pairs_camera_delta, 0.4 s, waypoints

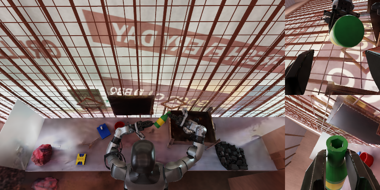R 166 127 983, -89 -43 15, 12 10 99, 22. L 61 182 990, 95 -29 -11, 20 31 93, 69. Camera 1191, -2 -54 -84

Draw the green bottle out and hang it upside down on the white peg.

R: position x=-18 y=-6 z=+4 rotation rx=-2.4 ry=-5.6 rz=+0.5 grip=-22 | L: position x=+0 y=+0 z=+0 rotation rx=+0.0 ry=+0.0 rz=+0.0 grip=+1
